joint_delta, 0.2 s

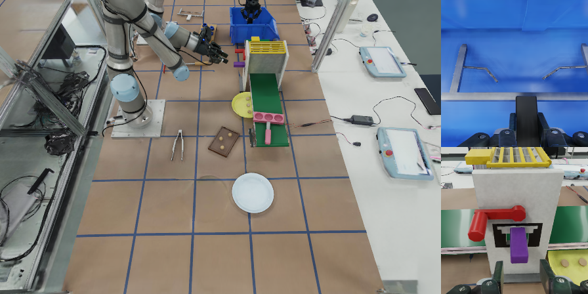R joints 115 -74 142 -216 -113 13, 461 -123 187, 86 -2 -50, -2 -100 0, 42. L joints -79 -117 -97 -55 90 102, 634 356 85, 1 1 -100, -100 -1 -1, 25. Camera 427 -1124 998, 0 50 -87, 100 -1 -1

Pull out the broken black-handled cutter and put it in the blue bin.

R500500500500500500499 L506492494513500505475
